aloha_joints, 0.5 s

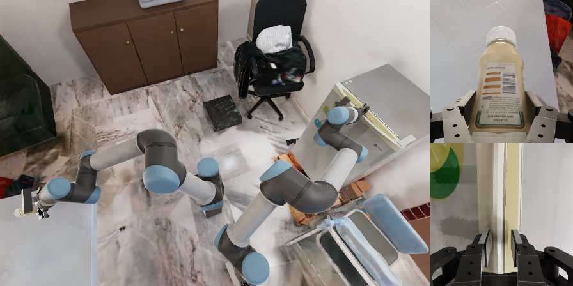R joints -158 -53 69 -165 -107 -80, 804 134 264, 87 3 -49, 49 1 87, 22. L joints -18 -67 93 -161 -90 -17, -767 357 178, -67 22 -71, 10 97 21, 49. Camera -158 -186 1177, 20 45 -87, 91 -41 0
[-0.308, -1.168, 1.630, -2.815, -1.577, -0.288, 0.57, -2.765, -0.923, 1.196, -2.877, -1.863, -1.394, 0.26]

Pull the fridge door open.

[-0.316, -1.185, 1.642, -2.813, -1.584, -0.303, 0.10, -2.765, -0.926, 1.205, -2.879, -1.862, -1.395, 0.00]
